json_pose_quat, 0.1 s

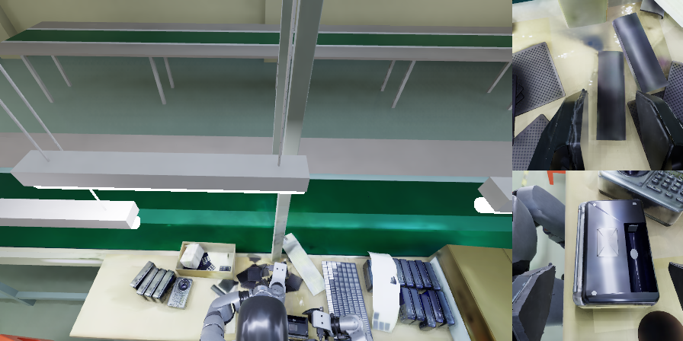R 125 -147 55, 6 81 -58, 100 -9 -1, 79. L 308 -61 23, 69 -11 -71, -17 -99 -1, 32. Camera -96 22 1073, 69 2 -72, 3 -100 0
{"right": {"position": [0.125, -0.147, 0.055], "rotation": [0.312, -0.658, -0.599, -0.334], "gripper": 0.079}, "left": {"position": [0.308, -0.061, 0.023], "rotation": [0.028, 0.922, -0.080, 0.378], "gripper": 0.032}}

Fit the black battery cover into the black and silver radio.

{"right": {"position": [0.127, -0.159, 0.067], "rotation": [0.304, -0.672, -0.580, -0.346], "gripper": 0.080}, "left": {"position": [0.308, -0.061, 0.018], "rotation": [0.026, 0.921, -0.082, 0.379]}}
